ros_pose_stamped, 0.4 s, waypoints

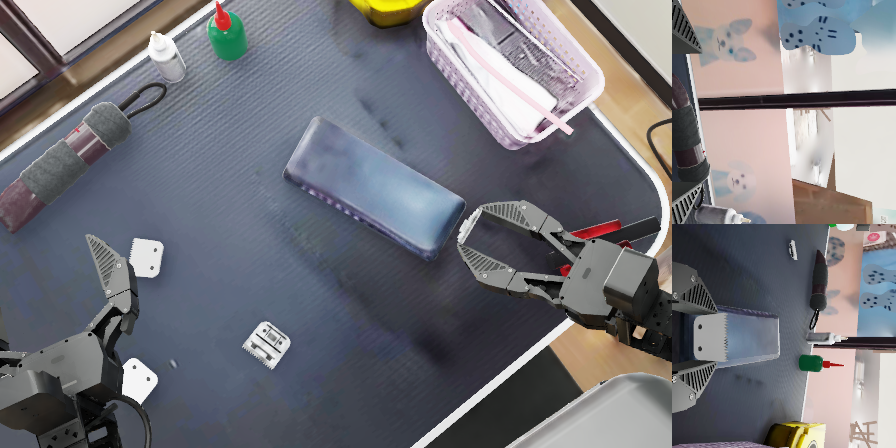R 247 -180 78, 81 38 -45, 43 -91 0, 45. L 478 228 165, 95 -15 -26, -16 -99 0, 108. Camera 203 43 960, 16 -10 -98, -55 -83 0
right_pose: {position: {x: 0.2473, y: -0.1798, z: 0.0784}, orientation: {x: -0.830, y: -0.185, z: -0.514, w: 0.115}}
right_gripper: {position: 0.0448}
left_pose: {position: {x: 0.4779, y: 0.2278, z: 0.1648}, orientation: {x: 0.793, y: -0.063, z: 0.604, w: 0.049}}
left_gripper: {position: 0.1078}

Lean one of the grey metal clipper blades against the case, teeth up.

right_pose: {position: {x: 0.2442, y: -0.1790, z: 0.0520}, orientation: {x: -0.832, y: -0.191, z: -0.509, w: 0.114}}
right_gripper: {position: 0.0328}
